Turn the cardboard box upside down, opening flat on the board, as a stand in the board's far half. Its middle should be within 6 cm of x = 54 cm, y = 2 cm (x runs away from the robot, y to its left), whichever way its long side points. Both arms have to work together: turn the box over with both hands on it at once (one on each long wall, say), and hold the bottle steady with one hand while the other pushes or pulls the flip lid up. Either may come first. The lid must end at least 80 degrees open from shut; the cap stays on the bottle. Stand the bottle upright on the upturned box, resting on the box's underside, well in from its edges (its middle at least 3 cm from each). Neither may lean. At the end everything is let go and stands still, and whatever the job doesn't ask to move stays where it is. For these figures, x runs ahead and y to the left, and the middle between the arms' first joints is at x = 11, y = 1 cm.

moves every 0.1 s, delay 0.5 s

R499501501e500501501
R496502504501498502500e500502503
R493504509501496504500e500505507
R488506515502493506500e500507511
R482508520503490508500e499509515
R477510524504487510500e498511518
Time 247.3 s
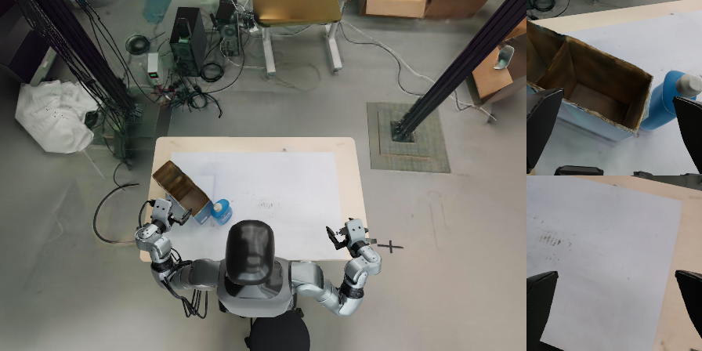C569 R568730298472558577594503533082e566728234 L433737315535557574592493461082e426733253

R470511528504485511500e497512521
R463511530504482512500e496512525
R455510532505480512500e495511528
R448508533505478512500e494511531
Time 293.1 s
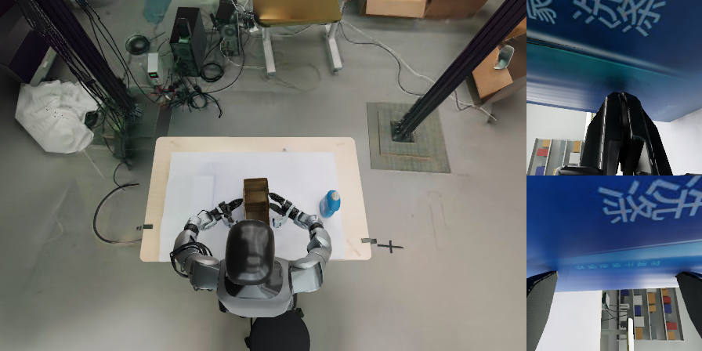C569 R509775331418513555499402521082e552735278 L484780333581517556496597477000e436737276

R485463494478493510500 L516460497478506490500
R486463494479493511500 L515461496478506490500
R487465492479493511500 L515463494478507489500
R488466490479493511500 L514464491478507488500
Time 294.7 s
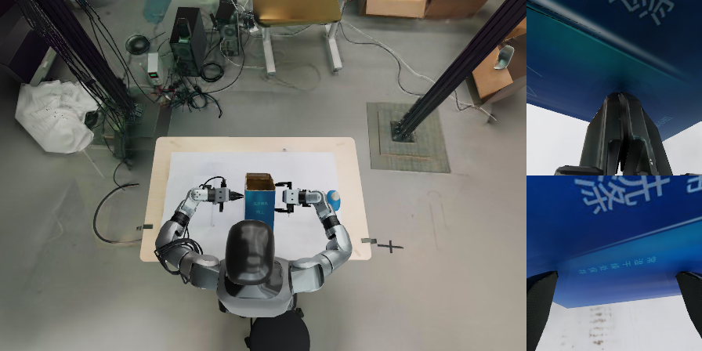C569 R511749326407536511504479598082e565724277 L487753324592538507498521402000e426723279

R492484494482500517500 L508486492480500485500
R492487495483501518500 L508487492479499484500
R492489497490500513500 L507488495487500488500
R492490500497499508500 L507489497495501491500
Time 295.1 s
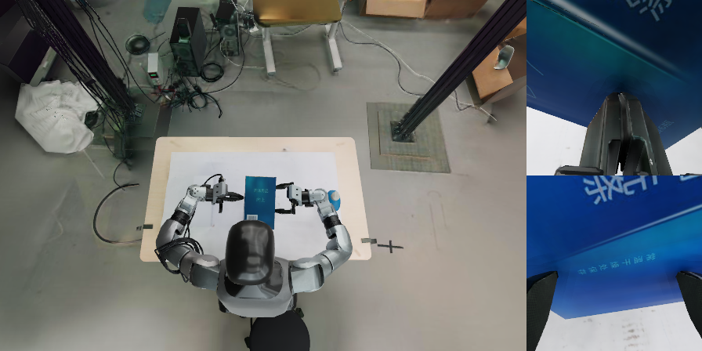C569 R512745323403524504505504600082e566724277 L488748320596526498499495400000e427723280

R492490500501498505500 L507490497500502494500
R492491500502498504500 L507490497501502495500
R492490500503498504500 L508490497501503495500
R492490500503498504500 L508490497502503495500
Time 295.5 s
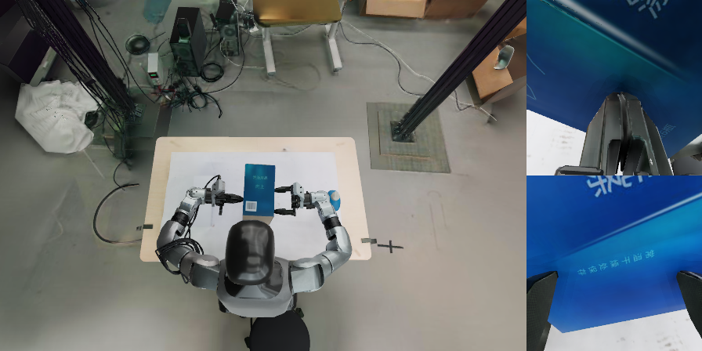C569 R512744322401511503506528596082e565725276 L489746318599513497500472404000e427724279

R492490500503498504500 L507490497502503495500
R492491500503498504500 L507490497502503495500
R491490500496500508500 L507490497495501491500
R491490499490501513500 L507490496488498487500
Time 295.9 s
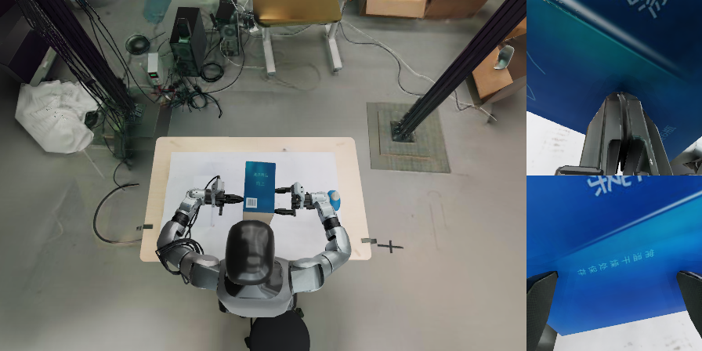C569 R512744321400508503505532595082e565726275 L489745318599510497500468405000e427724279

R491491499484503516500 L506490496482496485500
R491491500483504517500 L505489497481495484500
R491494502482504516500 L506490499481495484500
R492496504482504515500 L505493501481494485500
R492500505482505514500 L505496502481494486500
R491502506482505514500 L505498503481493486500
R491504507482506513500 L505501504481492486500
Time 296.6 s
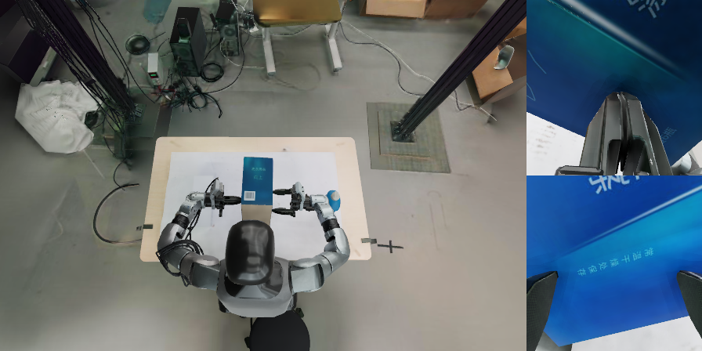C569 R512743321400499507506546589082e564727275 L489745318600501502502454411000e427726277

R490505508482507513500 L505502504481491486500
R490507507482507511500 L505504505482491487500
R489508508482507511500 L506504506483491488500
R489505505487503508500 L507500504488494491500
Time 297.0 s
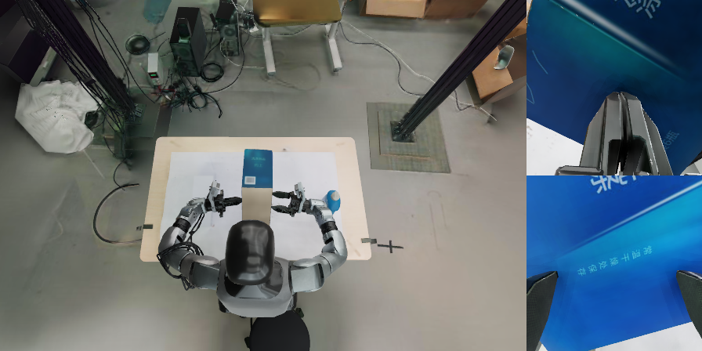C569 R512745323402488516505566575082e563730274 L488745319599490514503434425000e427728275

R488506505488503507500 L507501504489495492500
R487507505488502506500 L508502503488496492500
R487507506488503507500 L508503504488496491500e511515493
R486508505487503506500 L509504503487496492500e512516491
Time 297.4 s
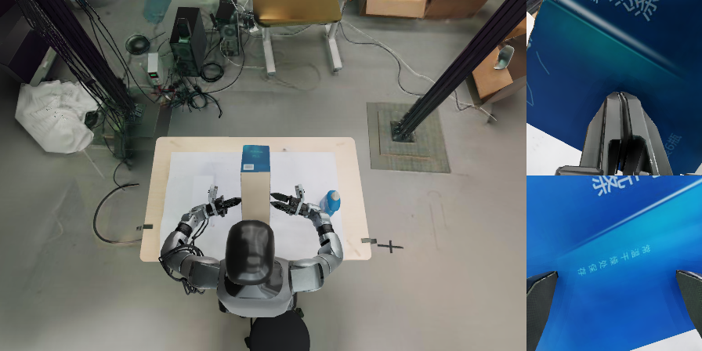C569 R512749326407483531504581558082e560733272 L488748323594483531505419442000e429732272

R485508506487503505500 L510504504487496492500
R484509505486502505500 L511505503487497494500
R484510505486502506500 L512505503487497493500
R482510504486502506500 L512505503487496493500
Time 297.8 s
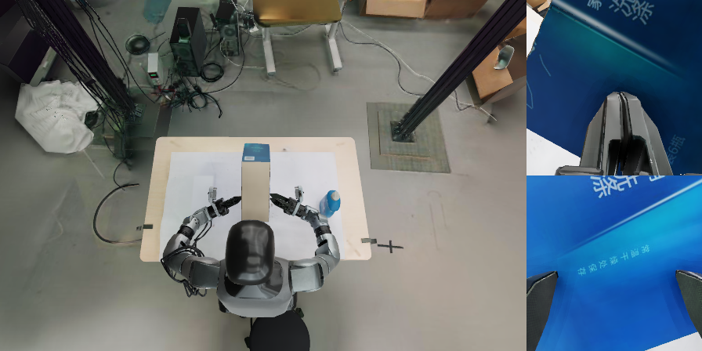C569 R511753329410484541504590544082e558735272 L487751327589484543506411455000e430734271

R481510505486502505500 L513505503487496492500e516515492
R482504502491499504500 L514500499491499493500e516514492
R481505501491499504500 L514500499492500494500
R479506501490499504500 L514501499492501495500
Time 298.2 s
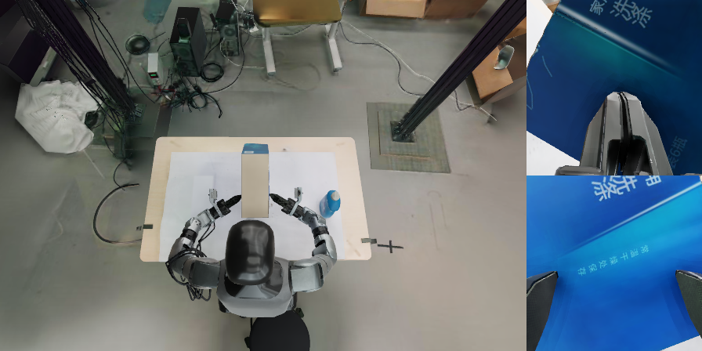C569 R511758332415489552505595529082e556736272 L487756331583489554506405471000e433738268

R479507503489500505500 L516502500491499494500
R479505501490499505500 L517500498491500493500
R479504499491498504500 L517499498492500493500e517511495
R478502499492497504500 L517497499493501493500e519511495
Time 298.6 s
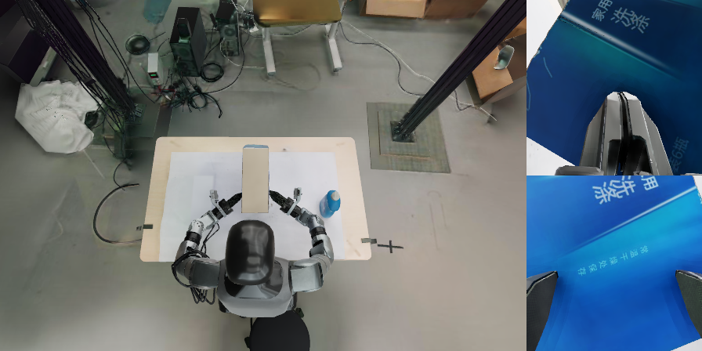C569 R511763335420495560505599516082e554737272 L486760335576494564505401485000e437742266

R478503498492497504500 L518498498494502494500
R476504497492496504500 L516499496495503496500
R477502497493496504500 L518497496496503495500
R477501497494496504500 L519496496496503495500
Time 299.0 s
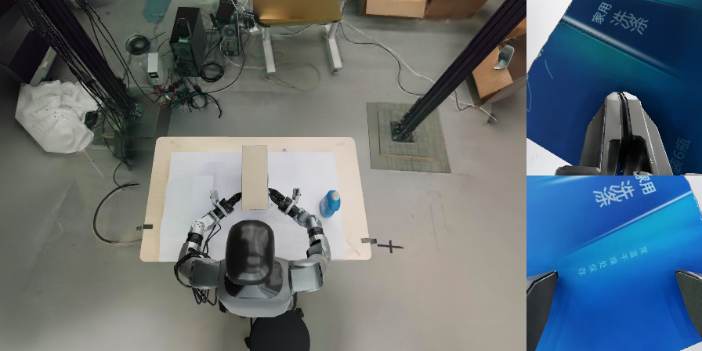C569 R511767337425502566506600503082e552738273 L486764338571502570505400497000e439743266

R476498496496495505500 L519494496498503494500e517507498
R476498495496495505500 L518493496498504494500e518507498
R476498495496495504500e487505500 L519493494499505494500
R475499495496495504500e487505500 L518495493498506496500
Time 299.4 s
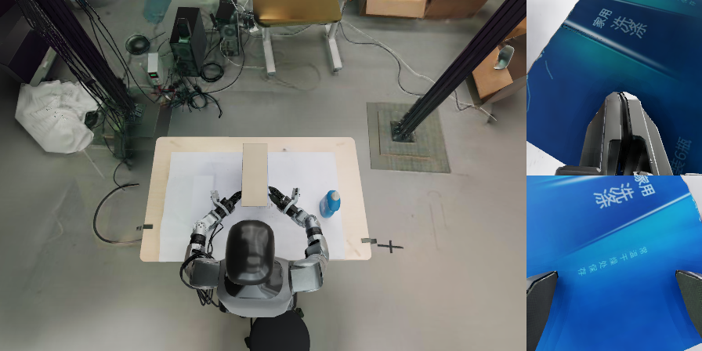C569 R511770339428508569506600494082e551739273 L485768340567508573504400506000e443746265

R476498495497494503500 L520494495499505496500
R477497494497494503500 L521495495498505496500
R476497495497494504500 L521494495499505495500
R474496495497494504500 L520492497499504494500
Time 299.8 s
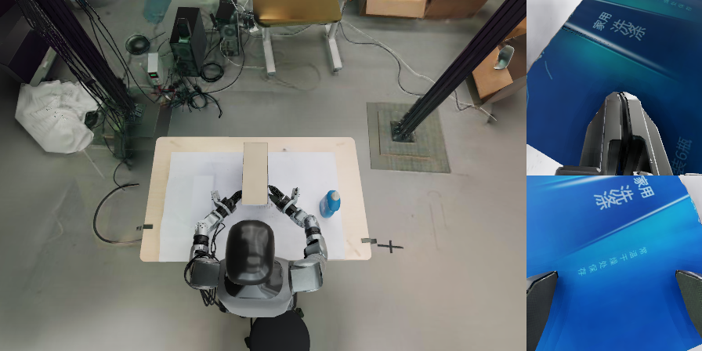C569 R511772340431512571505599488082e549739273 L485769342564511576503401512000e447747264

R475497495497494505500 L520492497499504494500e515504501
R475496495497494505500 L520492497499504494500e516504501
R474497495497494504500 L520493496499505496500
R474498495497494504500 L520494495499506496500
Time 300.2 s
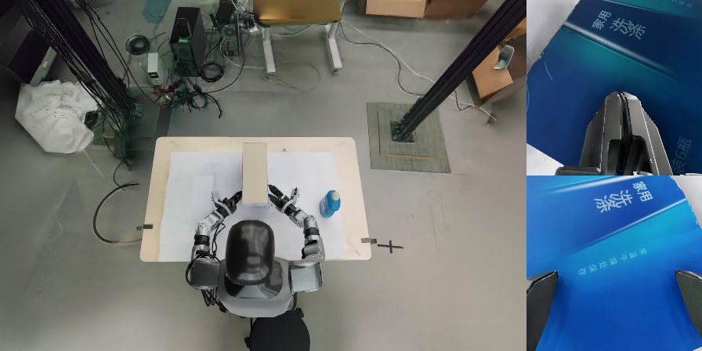C569 R511774341433516572506598484082e548740272 L485772342563515576504401517000e448748264

R474498495497494504500 L521495496499505496500
R474498493497493504500 L521495495499506496500
R474497492498492504500 L521494494500506496500
R473496491499492504500 L520494493501506496500
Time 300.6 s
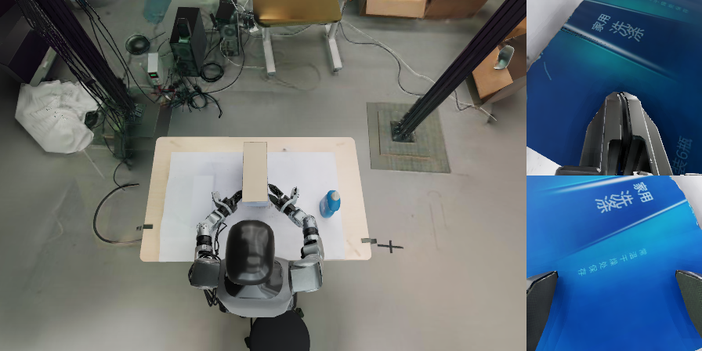C569 R511775342434518573505598480082e547740273 L485772343561517578501402520000e451748264

R473495491499492504500e489503501 L520493493501506496500
R473495491500492504500 L520493492501506496500
R474494491500491504500 L520493492501507496500
R474494490500490503500 L521493492501507496500
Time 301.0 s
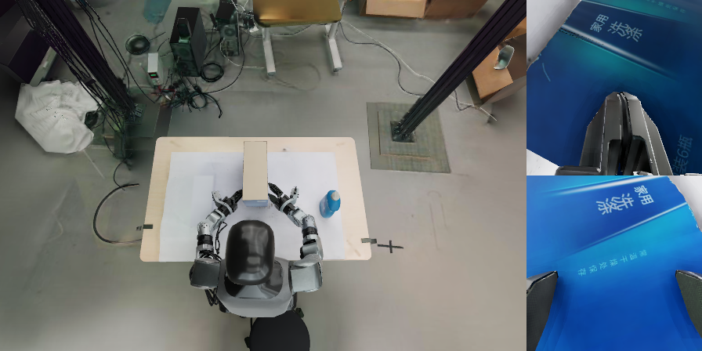C569 R511776343436520574504597477082e546740273 L485773344560518578501403522000e452748265

R474494491500491504500 L520493492501507496500
R474494491500491504500 L521493492501507496500
R474497492497491504500 L520495493498507495500
R475500492494491504500 L520498493495507495500
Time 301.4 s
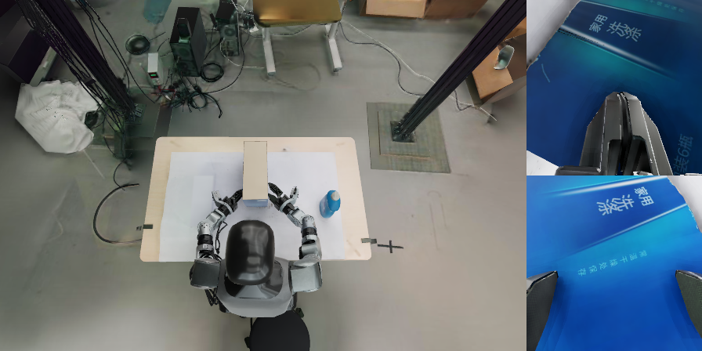C569 R511776343437521575504597476082e545741273 L485773344559519578501403523000e452748265

R477500492493491504500 L517498493494506495500
R479499491493492504500 L516497493494507496500
R484496493496492504500 L512494494497507495500
R489494496498493503500 L507493495499506495500e505500505
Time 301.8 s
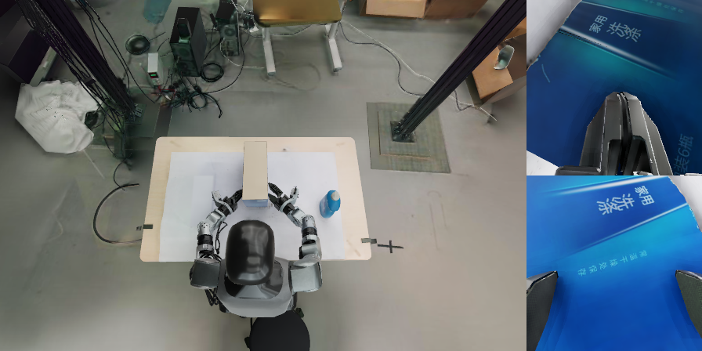C569 R511776343436521574504597476082e545741273 L485773344559519578501403523000e452748265

R494495497501493503500 L502493497503505496500e502499505
R499495500504495503500 L497494500505504497500
R503496498507496502500 L493495498507503499500
R508498496507498501500 L488497496508501499500
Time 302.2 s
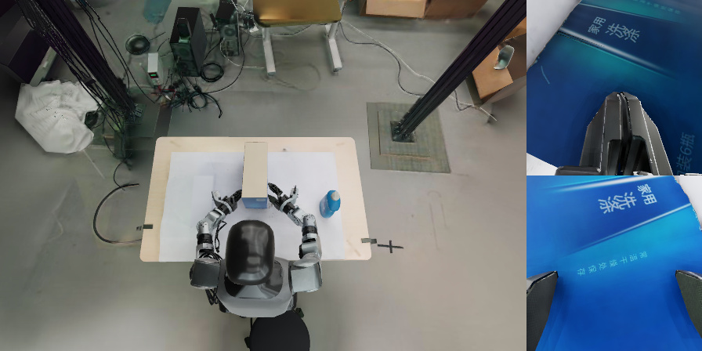C569 R511777342435525571504595469082e545740275 L485775345560524576501405530000e452748266

R508500496506498499500 L491498495507501499500
R506498494505499495500 L494496495505502501500
R506496491505499492500 L496491495504503503500
R507489492507500491500 L495486497506502504500
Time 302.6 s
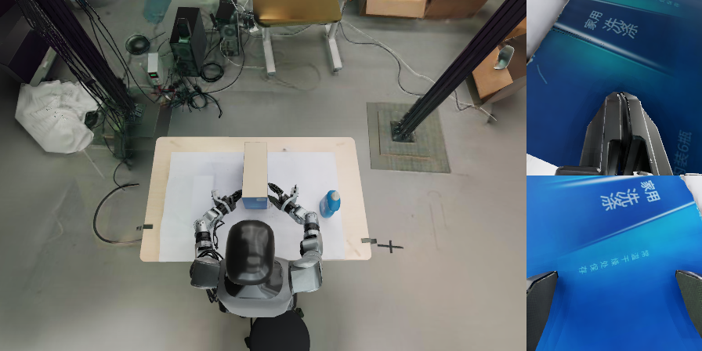C569 R511777342431523568502595470082e546738277 L484773344564521574499404528000e451748268

R508485495508501490500 L493483498507502503500
R504487497506500493500 L495486499505501502500
R505487497506500493500 L494486499505501502500
R507489495506501492500 L494485499505501502500
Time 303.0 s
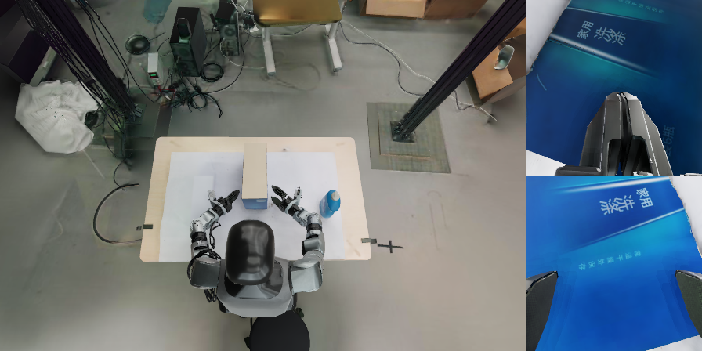C569 R514778339431522569505597474082e548738276 L481772343565516574500402522000e449747268

R510490492506502490500e501504478 L493483498506502503500
R509489493507501490500 L493482499507502504500
R507490496506501492500 L495486499505502502500
R507492494505500492500 L495486499506502503500
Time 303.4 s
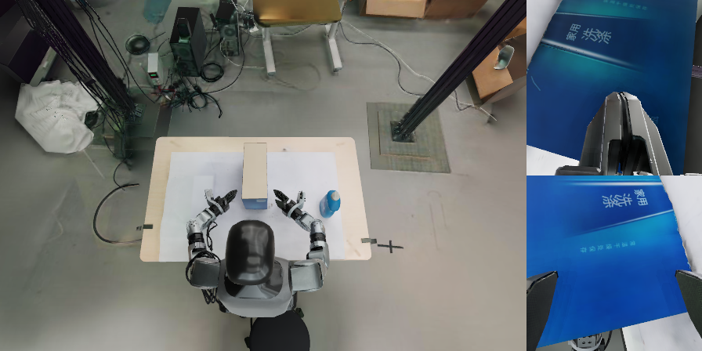C569 R518776336433525570515597480082e552741266 L479769342566516574505401516000e447747266

R509493493505501491500 L495485499506502503500
R510493491506501489500 L494482499508502505500
R511492491506501489500 L494482499508502505500
R508492494505501492500 L495486499506501503500
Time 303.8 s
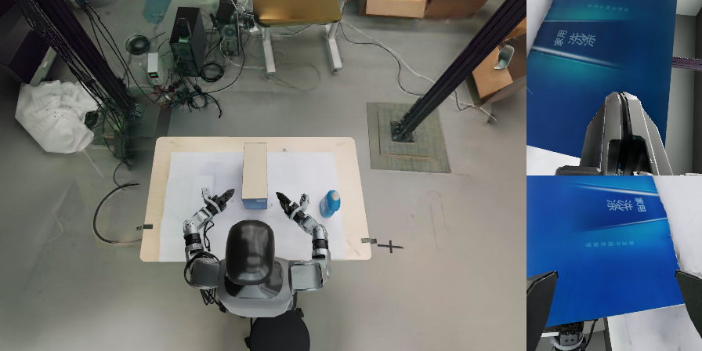C569 R521774333437528573525596484082e553741260 L477764341567515573510401511000e445746265

R509493494505501492500 L496486499507502503500
R510494493506501491500 L497486499507502504500
R512494491506502489500 L496484500509503506500e498499500
R512493491506502489500 L497485500509503507500
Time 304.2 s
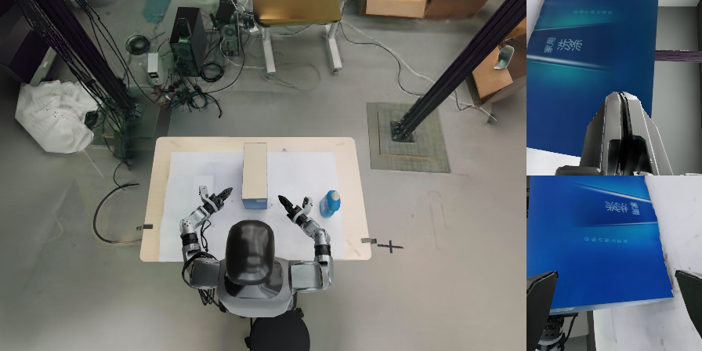C569 R525773329441531575534593488082e555741255 L475760341568514572516401504000e443746265

R509493494505501491500 L496488500507502505500
R510494494505501491500 L498488500507502505500
R511495492505501490500 L498486501508502505500
R513496490506502489500 L498484501509503506500
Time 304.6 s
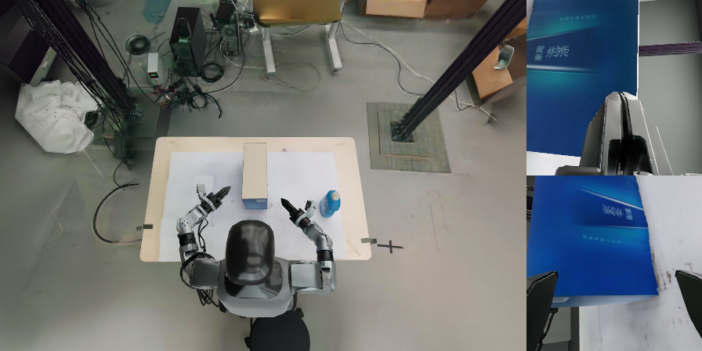C569 R528771326445533577543590492082e556740250 L474756341569512571521402497000e441745265

R513494491506501489500 L498484501510503506500
R510495494505501492500 L500488501507502505500
R510495494505501491500 L500489501507502505500
R512496492505501491500 L500487501508502506500
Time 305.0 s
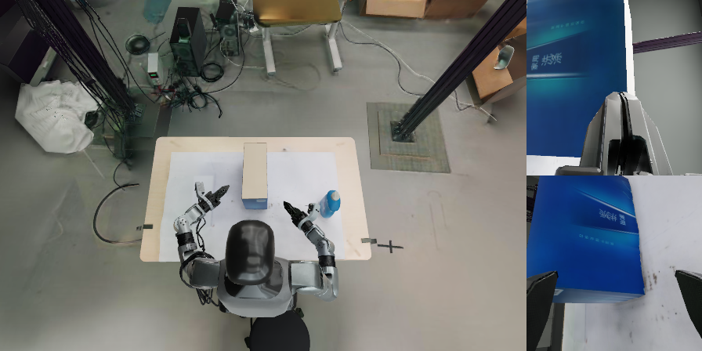C569 R532770324450535579552585495082e557739245 L473753341570512570528405489000e441744265

R514496490506502489500 L499486501509503507500
R515495490506502489500 L500485502510503506500
R510495494505501491500 L500488501507502505500
R510495494505501491500 L500488501507502505500
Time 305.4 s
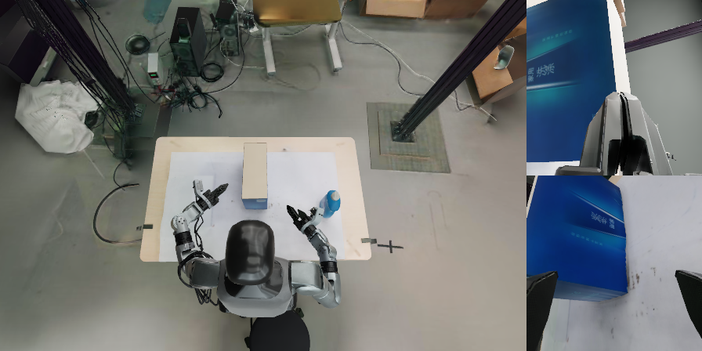C569 R536769320455536582561579499082e558737240 L473749341571511570534408481000e439743266

R512496492505501490500 L499487501508503506500
R514496490506501489500 L498486502509503507500
R514496489505501489500 L499486501510503506500
R511496493505501491500 L500488501508502504500
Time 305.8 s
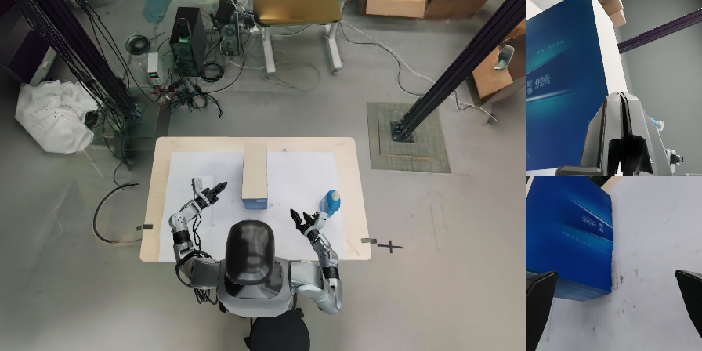C569 R540769317461537584569572501082e558735236 L472746341572511568540413472000e437742267

R511495493505501491500 L500488501508502505500
R513496492505502490500 L499487501508503506500
R515497489505502489500 L499485501509503507500
R515496490505502488500 L499485502509503507500
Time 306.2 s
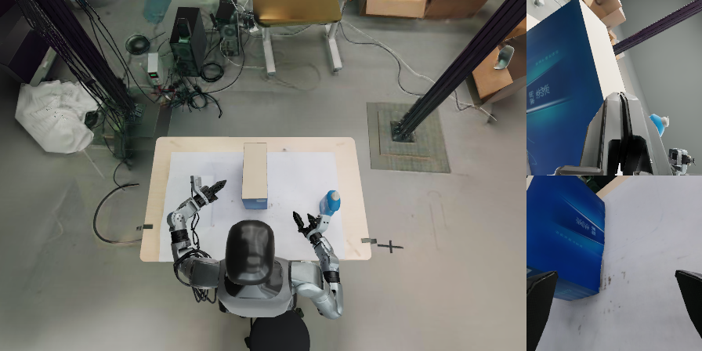C569 R544768315465536587576565504082e558734233 L472743342573511567545418465000e436741267

R511497492504501491500 L500488501507502505500
R512497492504501491500 L499488501508502505500
R513498492504501490500 L499487501508502505500
R517499491504502488500 L498485502510503507500
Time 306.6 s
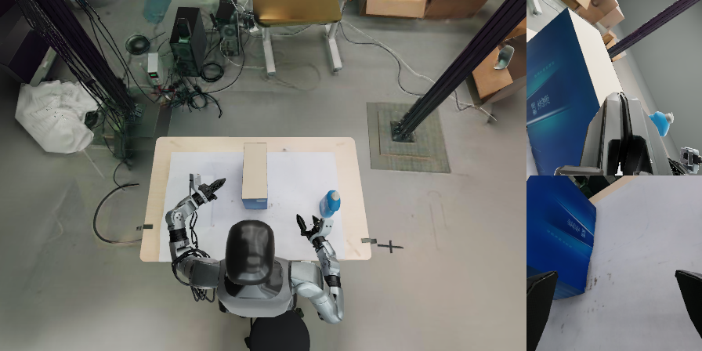C569 R548768312470535589582557506082e557732230 L472740342574511566549424457000e434739268

R517499491505502488500 L499485501510503507500
R513499492504502491500 L499489501507502505500
R513499493503502491500 L499488501507502505500
R515499494503502490500 L498487501508502505500
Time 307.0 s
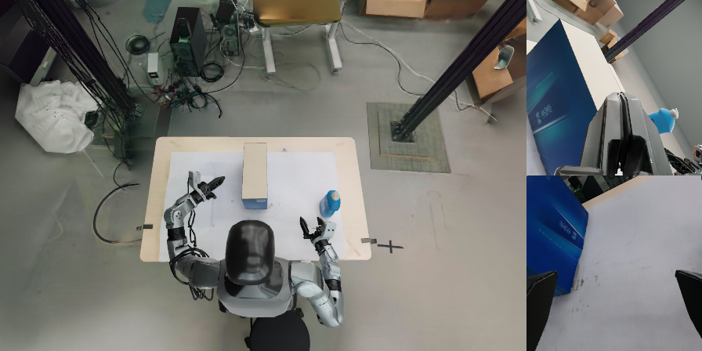C569 R552767310475533591588547507082e557731227 L471737342575511565552431450000e433737269

R518500494504502488500 L498485501510503507500
R519501494504502488500 L499485501510503507500
R514500495503501491500 L499488501508502505500
R513500498503501492500 L499489501507502504500
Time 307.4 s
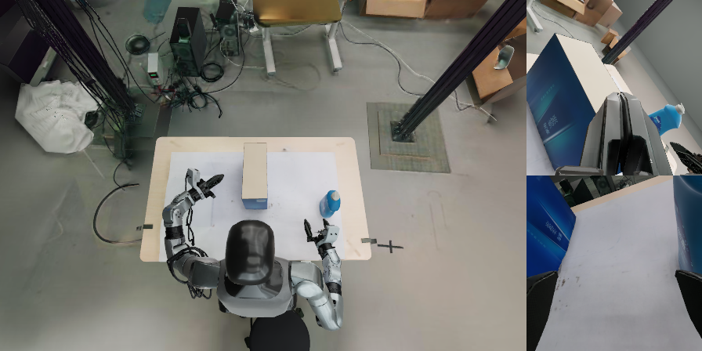C569 R557766308480530593593537508082e556731226 L471734343576511564556439444000e431735270

R513500499503501492500 L499489501507502505500
R514501499503502492500 L499488501507502506500
R513501498502502492500 L499489501507502505500
R512500499502501493500 L500489501507502504500
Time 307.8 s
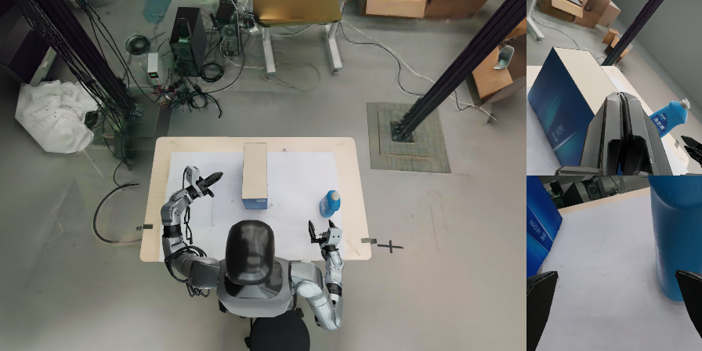C569 R562767307485528595596526507082e555731225 L470730343578511562558448437000e429733272

R511500499502501494500 L499490501507502504500
R509500498501501495500 L499492501505501503500
R509500498501501495500 L499492501505501503500
R508500499501500495500 L500492501504501503500
